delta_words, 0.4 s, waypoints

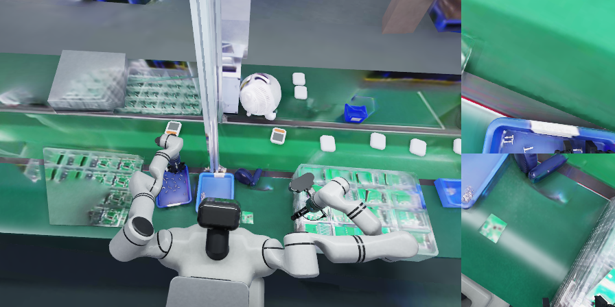R 305 1073 400, -8 99 13, 86 0 50, 60. L -246 1233 684, -5 99 15, 94 0 33, 22. Camera 1251, 2 84 54, 100 -2 0

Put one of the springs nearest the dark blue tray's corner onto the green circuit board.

R right 0 L right 2 down 2 tipaway 0 close 1
